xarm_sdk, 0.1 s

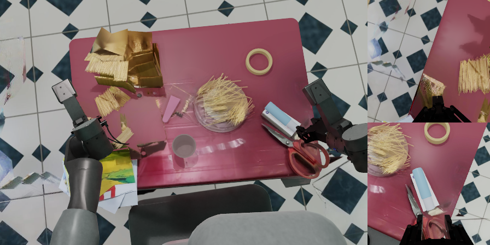R 316 -286 125, 40 15 -90, 35 -94 0, 37. L 422 288 30, 39 16 -91, 37 -93 0, 0. Camera 104 65 1286, 22 -3 -97, -14 -99 0
right.set_servo_cartesian([315.6, -286.5, 124.9, -179.9, -25.2, 20.4])
right.set_gripper_position(444)
left.set_servo_cartesian([422.2, 287.9, 29.8, -179.7, -25.0, 21.6])
left.set_gripper_position(3)

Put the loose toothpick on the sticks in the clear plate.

right.set_servo_cartesian([315.6, -286.5, 124.9, -179.8, -25.1, 20.3])
right.set_gripper_position(459)
left.set_servo_cartesian([423.0, 288.9, 31.9, -179.7, -25.3, 21.8])
left.set_gripper_position(0)
